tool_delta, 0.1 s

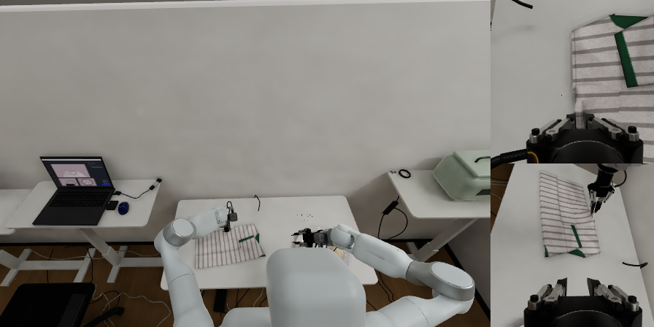R 225 1142 567, -58 74 34, -1 -42 91, 31. L -122 1304 723, 11 95 30, 18 27 -94, 12. Camera 1356, -1 72 70, 100 2 0

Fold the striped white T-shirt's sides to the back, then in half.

R500500500500500500501 L511522459513501503488
